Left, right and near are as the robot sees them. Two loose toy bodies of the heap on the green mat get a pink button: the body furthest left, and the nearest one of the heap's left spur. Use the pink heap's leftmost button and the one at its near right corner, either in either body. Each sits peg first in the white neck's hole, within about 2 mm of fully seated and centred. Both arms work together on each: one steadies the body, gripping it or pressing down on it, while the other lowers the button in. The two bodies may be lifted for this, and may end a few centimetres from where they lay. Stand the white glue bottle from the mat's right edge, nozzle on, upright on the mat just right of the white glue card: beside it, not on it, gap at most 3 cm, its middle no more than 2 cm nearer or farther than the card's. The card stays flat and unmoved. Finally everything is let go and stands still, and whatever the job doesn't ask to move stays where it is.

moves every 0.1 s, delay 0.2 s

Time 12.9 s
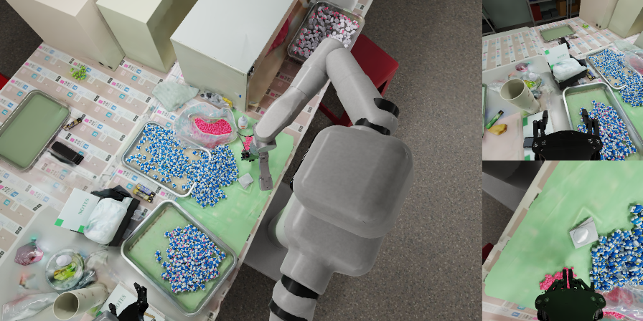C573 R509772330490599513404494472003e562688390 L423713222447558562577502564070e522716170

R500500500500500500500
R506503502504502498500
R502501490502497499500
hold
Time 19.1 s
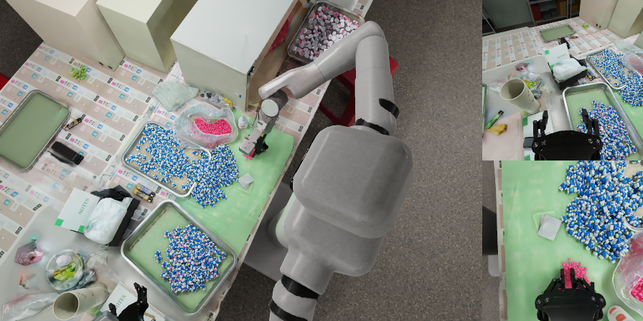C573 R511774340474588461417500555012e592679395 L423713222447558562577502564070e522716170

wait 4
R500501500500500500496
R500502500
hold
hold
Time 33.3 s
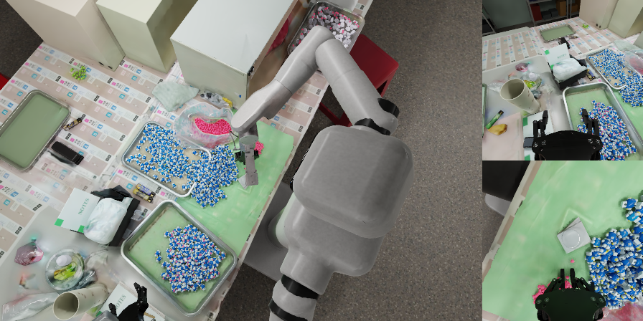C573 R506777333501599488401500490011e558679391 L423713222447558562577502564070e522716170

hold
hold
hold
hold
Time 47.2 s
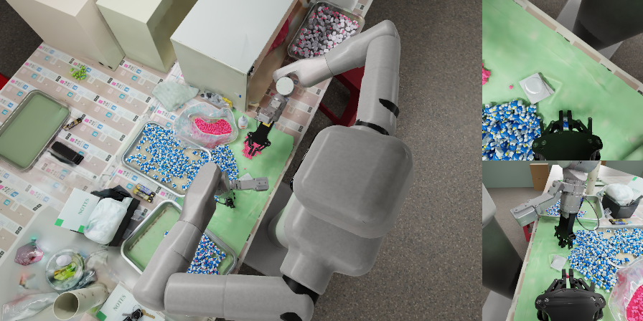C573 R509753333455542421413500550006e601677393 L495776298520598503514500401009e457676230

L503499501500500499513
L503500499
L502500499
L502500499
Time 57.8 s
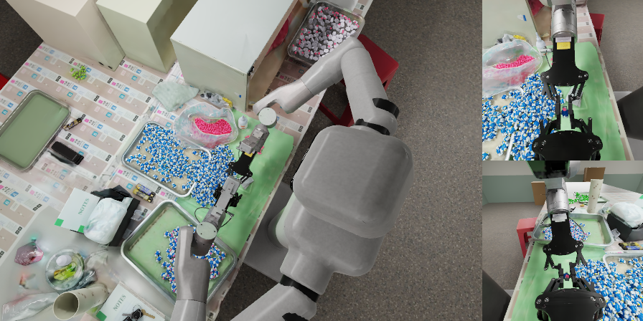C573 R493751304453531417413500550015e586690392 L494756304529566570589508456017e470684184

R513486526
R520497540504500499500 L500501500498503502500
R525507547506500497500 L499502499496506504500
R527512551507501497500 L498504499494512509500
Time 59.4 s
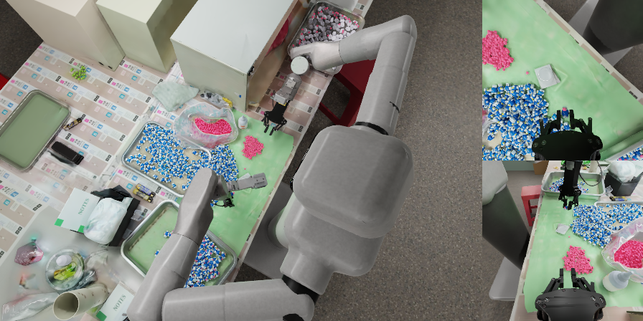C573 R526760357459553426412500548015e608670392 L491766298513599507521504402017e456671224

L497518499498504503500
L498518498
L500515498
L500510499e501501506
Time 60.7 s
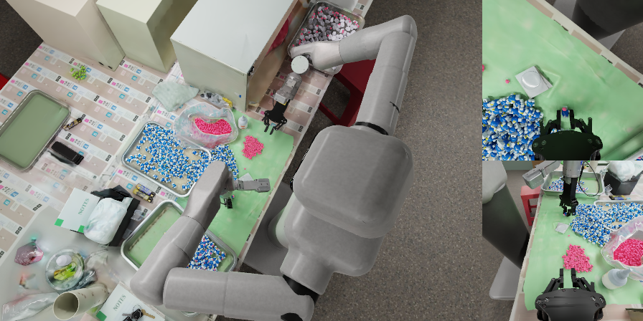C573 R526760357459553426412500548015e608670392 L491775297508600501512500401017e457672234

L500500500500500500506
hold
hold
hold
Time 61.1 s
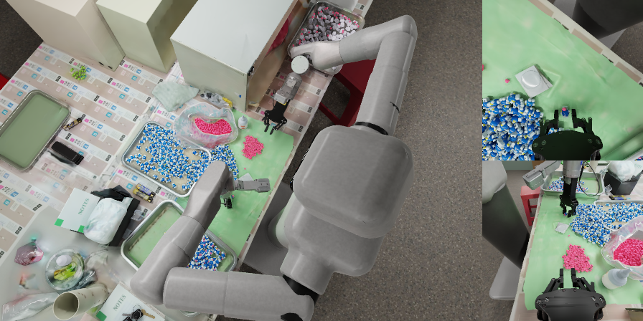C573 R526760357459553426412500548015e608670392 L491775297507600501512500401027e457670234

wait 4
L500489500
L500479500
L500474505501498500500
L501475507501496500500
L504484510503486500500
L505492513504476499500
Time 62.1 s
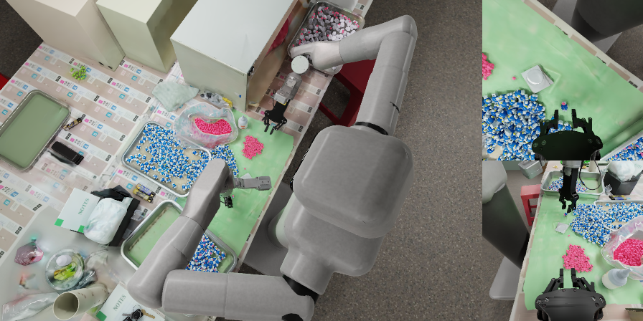C573 R526760357459553426412500548015e608670392 L491767298508600501515499401027e457669232

L510498514504471497500
L512501517505468496500
L514502518505468496494
L514503517505468496494e505535500
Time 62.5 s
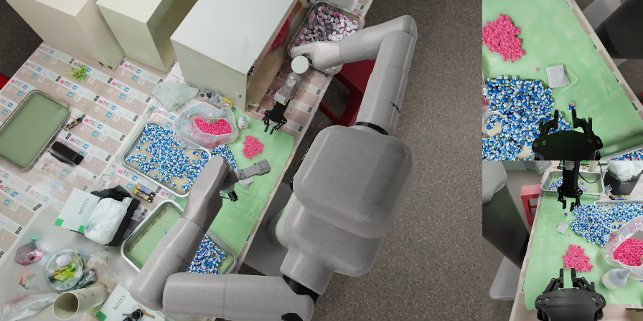C573 R526760357459553426412500548015e608670392 L494765305507599511559505420026e457676231

L515503518505468495494e502508510
L512503518504468497500
L508503520504463498500e505516513
L508503520504457498500e507521514
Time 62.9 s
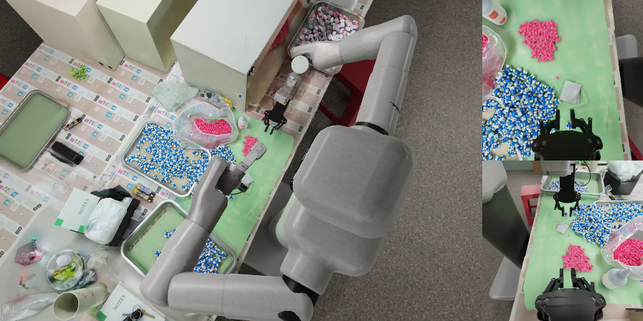C573 R526760357459553426412500548015e608670392 L499766311508598520582505443020e458684231

L511504521504453497500e507518519
L511505519503449497500e508516524
L509506514501450497495e509514526
L508508508498455497495e509513526
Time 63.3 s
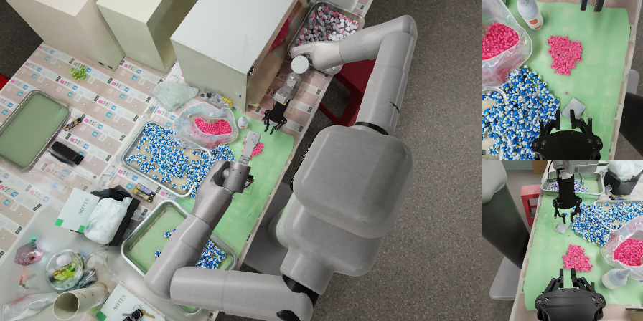C573 R526760357459553426412500548015e608670392 L503765322501595532599503489019e460688237

L507507504498470498500e507508521
L507503506501485499500
L503501505501492500500
L504501503500495499500e500493508
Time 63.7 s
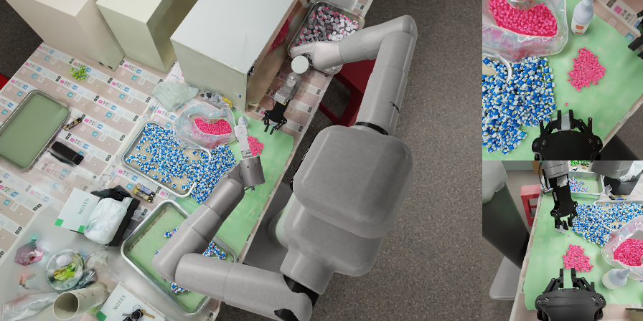C573 R526760357459553426412500548015e608670392 L505767324491595530596501527015e462690244

L502500502e499491506
L498499501
hold
hold
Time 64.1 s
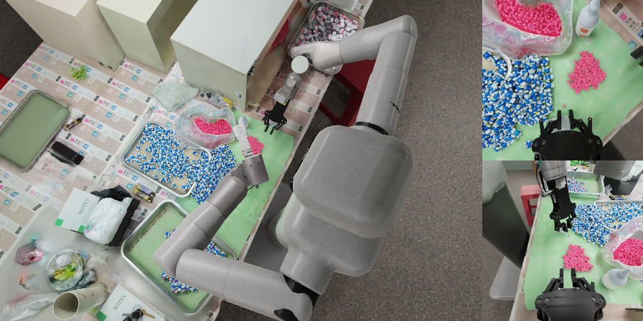C573 R526760357459553426412500548015e608670392 L506768324491595529595500531015e463689246

hold
L499503504496504499500
L498507508491507498500
L495508511490508498500
L495508511491508498500
L496509507495504499500
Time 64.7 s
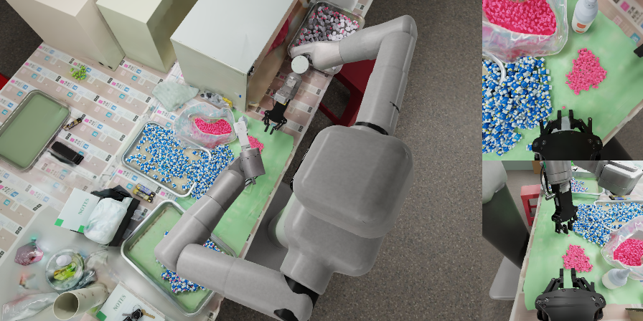C573 R526760357459553426412500548015e608670392 L506770326496598519597500522015e464688250

L498511504
L500510500
L501508499
L501507499
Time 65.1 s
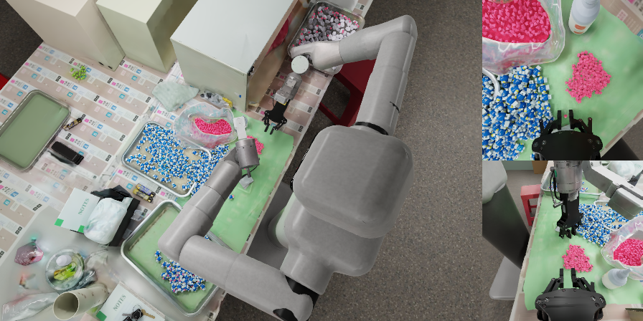C573 R526760357459553426412500548015e608670392 L505774328497599515598500519015e466688254

L501508499
L501505499
L501502500
hold
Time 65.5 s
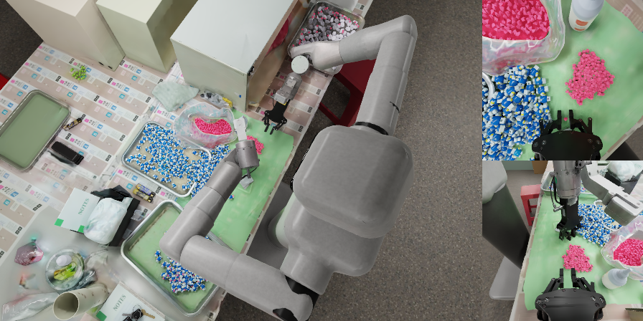C573 R526760357459553426412500548015e608670392 L505776328497599515598500519015e466689254

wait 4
L500502499
L500502499
L500502499
L500502499
L500502499
L500502499
L500502499
L500502499
L500502499
L500502499
L500502499
L500502499
L500502499
L500502499
L500502499
L500501499
L500500499
L500500499500500500493
L500500499500500500493
hold
hold
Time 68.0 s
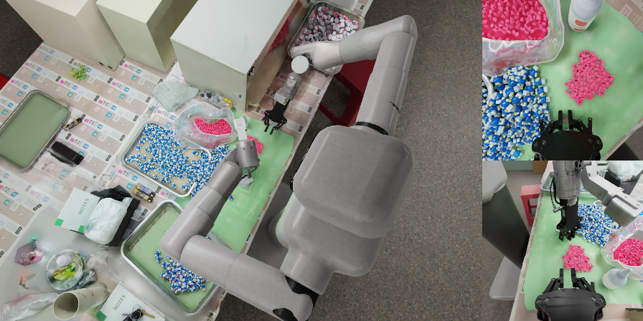C573 R526760357459553426412500548015e608670392 L505776328497599516598500519004e466690254

hold
hold
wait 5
L500498500500500500510
L500497500500500500510
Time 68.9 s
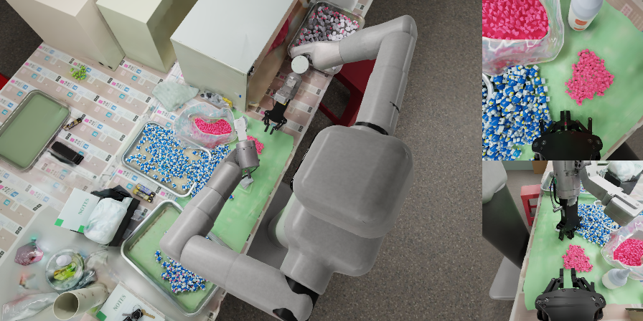C573 R526760357459553426412500548015e608670392 L505776328497599516598500519004e466690254

L500497501500500500507
L499498501
L499498501
L499498501
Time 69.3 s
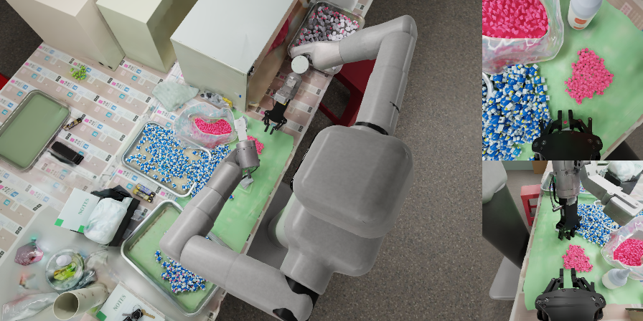C573 R526760357459553426412500548015e608670392 L505776328498599515598500519013e466689254

L499499502
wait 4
L501492499501500501500
L501484498
L502486493510501502500
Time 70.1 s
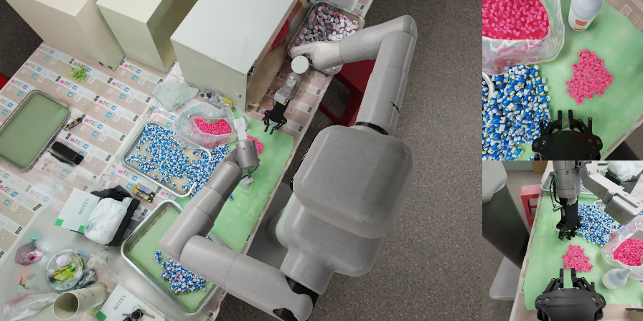C573 R526760357459553426412500548015e608670392 L505774328497599516598500519013e465689252

L501491489519501503500
L506497480518501502500
L508498478517501502500
L507500482512501501500e495503470
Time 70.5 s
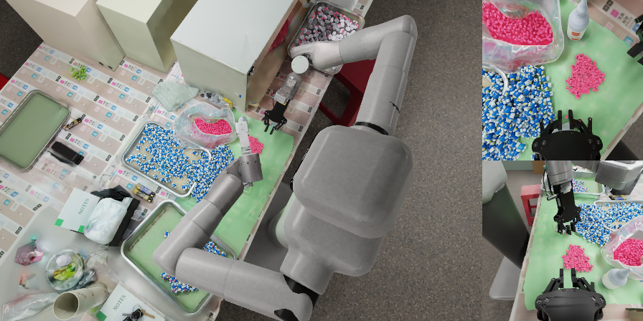C573 R526760357459553426412500548015e608670392 L505769325492591540598501518013e462690242

L506502485507500500500e497501480
L502501493504500501500
L502502495
L502502498
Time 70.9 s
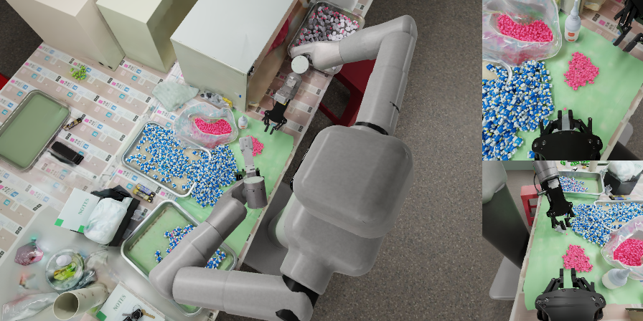C573 R526760357459553426412500548015e608670392 L506768321491586550598501517013e460691233

L501501498
L501501498
L501501498
hold
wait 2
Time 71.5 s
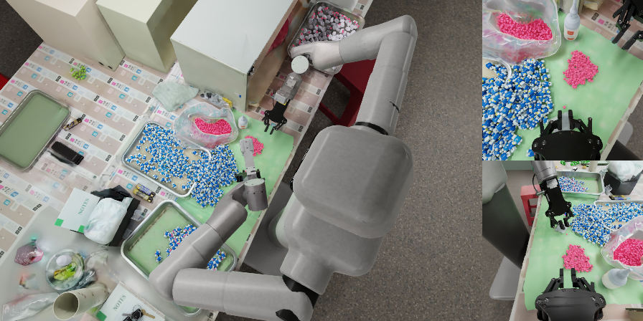C573 R526760357459553426412500548015e608670392 L507769321491586550598500517013e461692233

hold
L498503505504496500500
L497505510508493501500
L498508509508492502500
L499508509508492502500
L502510505504496501500
L502512501
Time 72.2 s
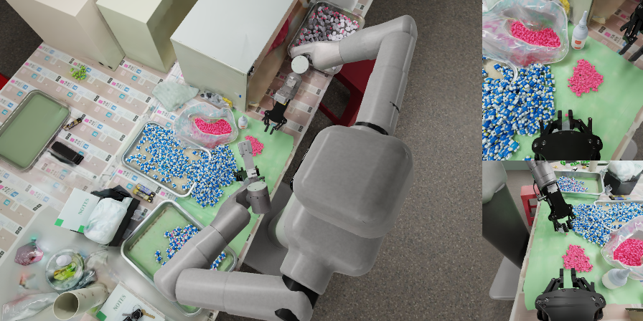C573 R526760357459553426412500548015e608670392 L505770325482579559596500529013e462697232

L500509501
L500507501
L501506501
L501505501
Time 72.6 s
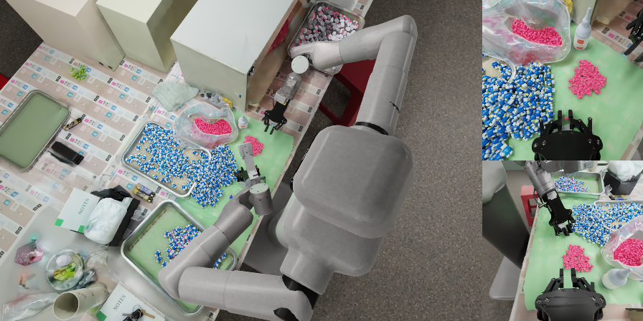C573 R526760357459553426412500548015e608670392 L505774325482579559596500529013e464699233

L500503501
hold
hold
hold
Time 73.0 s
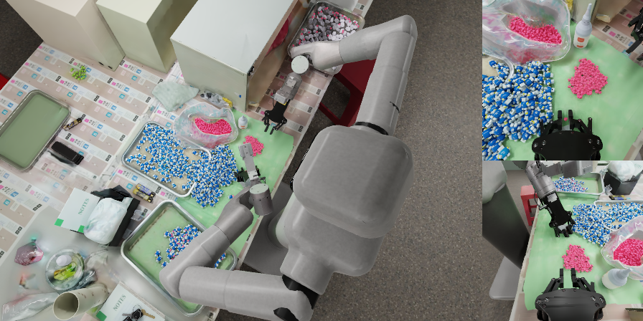C573 R526760357459553426412500548015e608670392 L505775326482579559596500529013e464700233

L500501500
L500502500
L500502500
L500502499
L500502499
L500502499
L500502499
L500502499
L500502499
L500502499
L500502498
L500502498
L500502499
L500502499
L500502498
L501500498
L501499498
L501499498
hold
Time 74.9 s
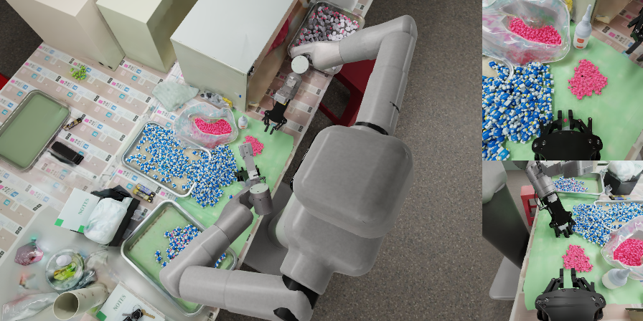C573 R526760357459553426412500548015e608670392 L505775326481578559596500529013e464700233

hold
hold
hold
hold
hold
hold
L499499501
L499499502
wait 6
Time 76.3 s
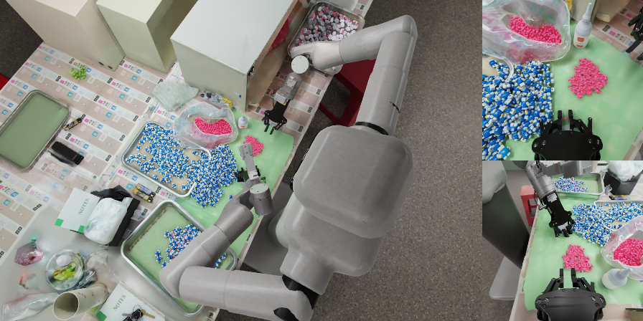C573 R526760357459553426412500548015e608670392 L505775326482579559596500529013e464700233

hold
hold
L500501500
hold
hold
hold
hold
hold
hold
hold
L501500499
L501500498
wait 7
L500500500500500500493
L500500500500500500493
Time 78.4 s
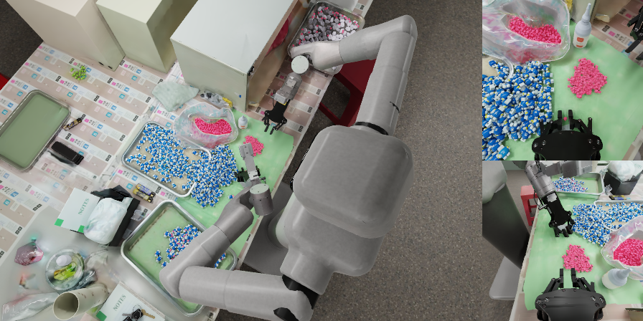C573 R526760357459553426412500548015e608670392 L505775325482579559596500529013e464700233

hold
hold
hold
hold
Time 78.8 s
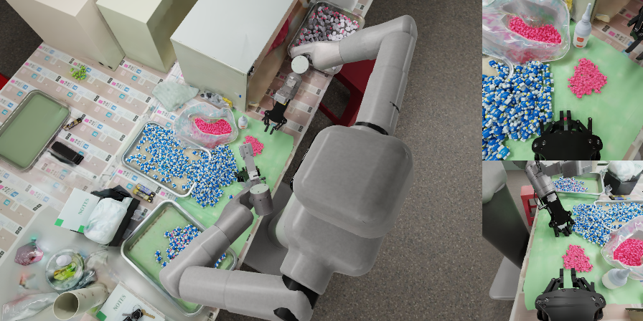C573 R526760357459553426412500548015e608670392 L505775325482579559596500529006e463699233

L500500500500500500507
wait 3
L500491500499504499500
L500481500498508499500
L495473499498510500500
L493472495497511500500
L487475487503512501500
L484477481510514501500
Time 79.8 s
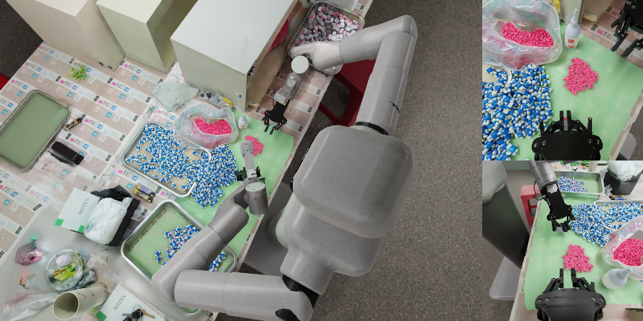C573 R526760357459553426412500548015e608670392 L506766323493581558599499512006e460690224

L481486467510514500500
L478489462510513500500
L478490460510512500500
L480491460509512500500
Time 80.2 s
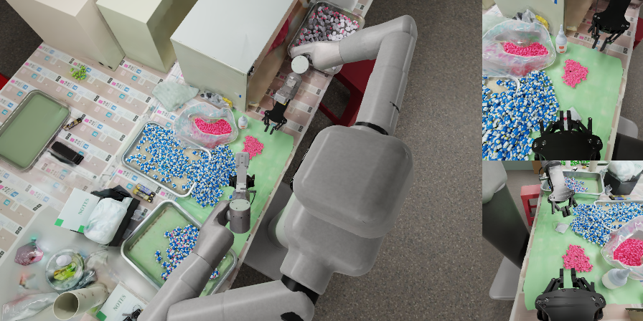C573 R526760357459553426412500548015e608670392 L501759313507571570600499492006e461680206

R495500494501500499500 L483490458510511498500
R490500489503501498500 L483490457512510496500
R478499476506502496500 L485491456512509496500
R470499467508503495500 L486491455512508496500e539499459
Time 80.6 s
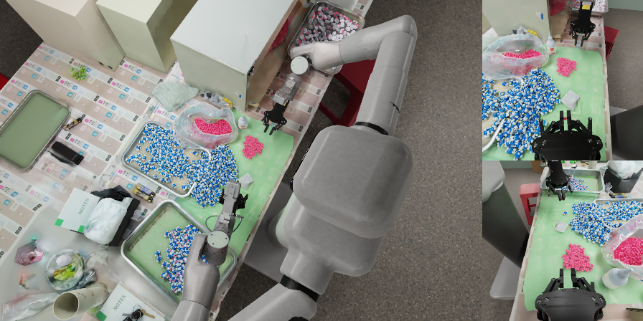C573 R524761355459557429414501550015e608671392 L496754295527556579595498469006e473673179

R464496458509503495500 L488490455512509495500e534501469
R462497455509503494500 L489492455512509495500
R461496452509502494500 L490494459511508496500
R460496451510502494500 L491494462510508496500
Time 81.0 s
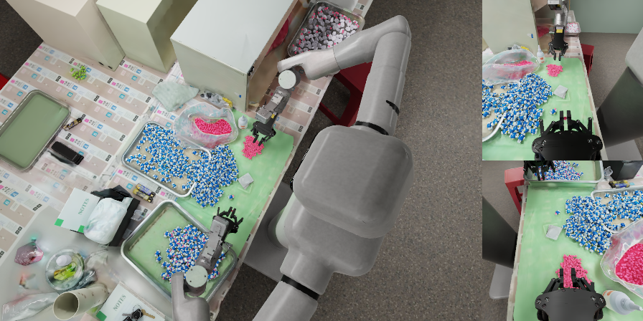C573 R512762343461570440418503557015e602674393 L494749279541539582590498456006e483672168

R460495450510502494500 L493496472507506497500
R460495450509501494500 L494499481504503499500
R460496450509501494500 L497500491
R459496450509502494500 L498501497
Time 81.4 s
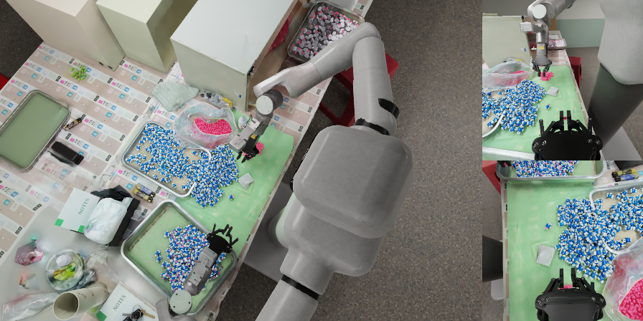C573 R497763327467583455422503562015e583683393 L492746267551528582585500447006e486672166

R459497450509502494500 L499500499
R459497449509502494500
R464499452508503494500
R468502454507502494500e428483461
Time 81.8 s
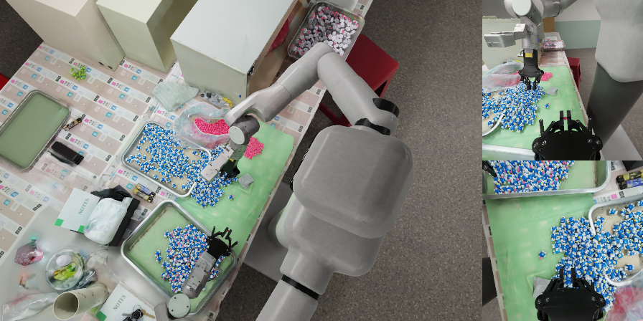C573 R480763311474592471426500567015e555692384 L492746266551528582585500447006e486672165

R472505468508501496500e442477466
R473504478508501498500
R482507481505502497500
R487509482503501497500
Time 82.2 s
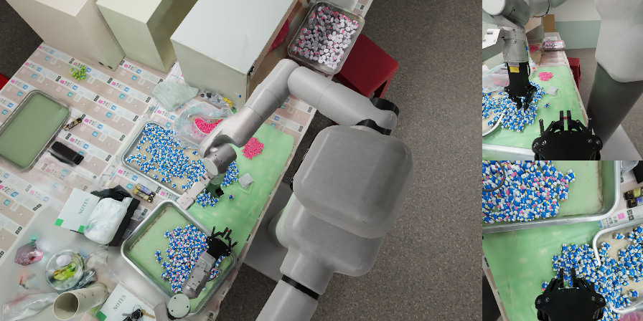C573 R470765297481596480429500571015e533691371 L492746266551528582585500447006e486672165

R493506490e486491487
R498501496e493491496
hold
hold
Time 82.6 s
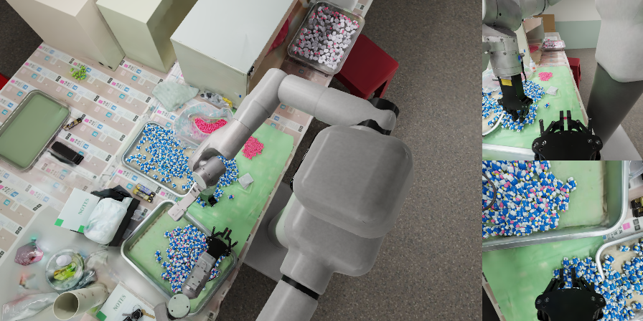C573 R467768293483597483430500571015e527690364 L492746266551528582585500447006e486672165

hold
hold
R494503491502502498500
R487506483504503496500
R488510481503502497500e479490471
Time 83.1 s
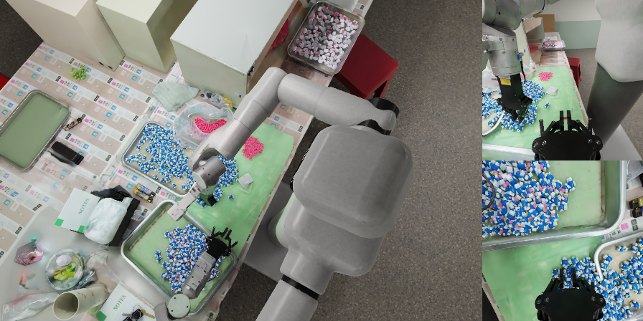C573 R465769292485598485432500573015e524688361 L492746266551528582585500447006e486672165

R491513488503501498500e484488478
R495513497
R498512499
R500511501e495489497
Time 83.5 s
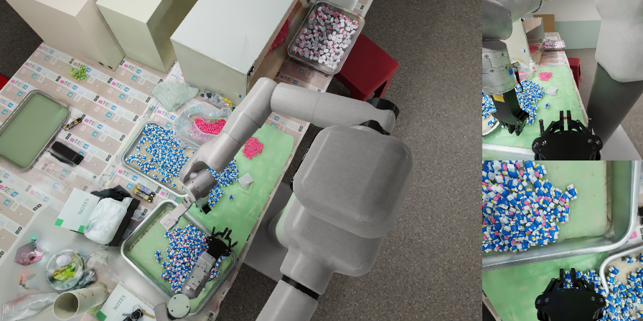C573 R462773288487599488433500574015e519686354 L492746266551528582585500447006e486672165

R502510501e494485497
R498503504
R498500502
hold
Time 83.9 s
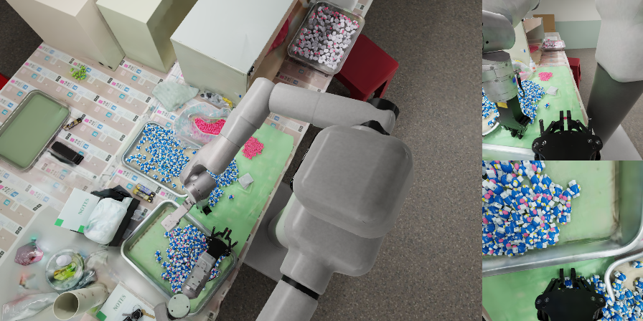C573 R463776288487599488433500574015e518684352 L492746266551528582585500447006e486672165

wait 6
R501500500
R502500500
R502500500
Re499494501
Re498494500
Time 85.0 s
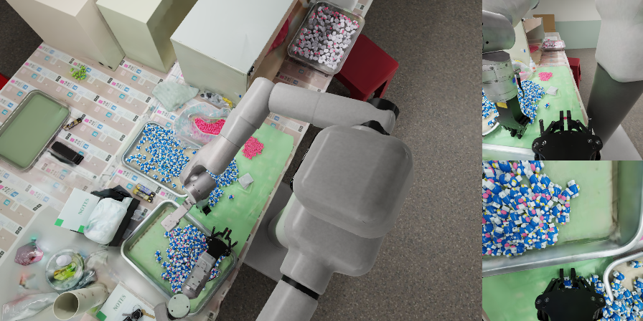C573 R463776288487599488433500574015e517683352 L492746266551528582585500447006e486672165

hold
hold
hold
R500500499500500500494
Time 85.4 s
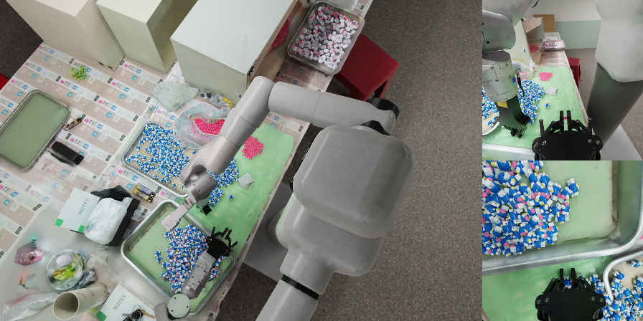C573 R463776288487599489433500574015e517682352 L492746266551528582585500447006e486672165

R500500500500500500494
R500500500500500500493
R500500500500500500494
R500500500500500500495
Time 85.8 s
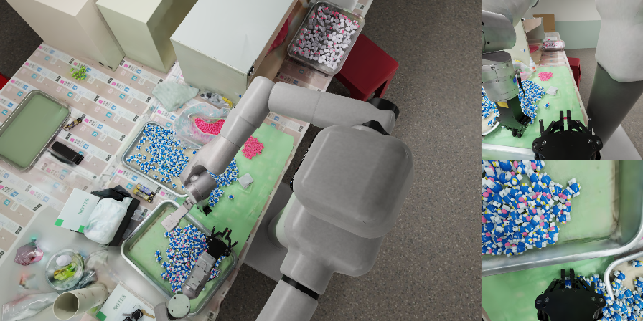C573 R463776288487599489433500574009e517682352 L492746266551528582585500447006e486672165

R500500500500500500495
R500500500500500500495
R500500500500500500504
hold
hold
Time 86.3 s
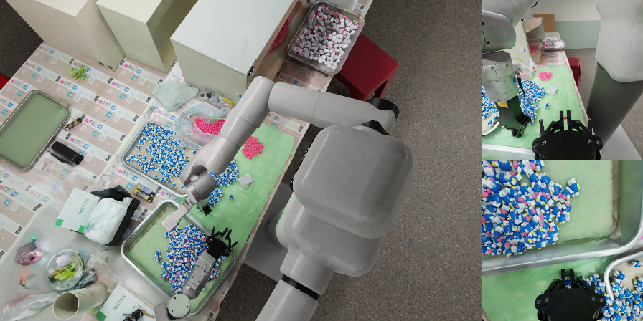C573 R463776288487599489433500574009e517682352 L492746266551528582585500447006e486672165

hold
R498499496
R496499493
R500499492499495501500
R505499492498491501500e496487498
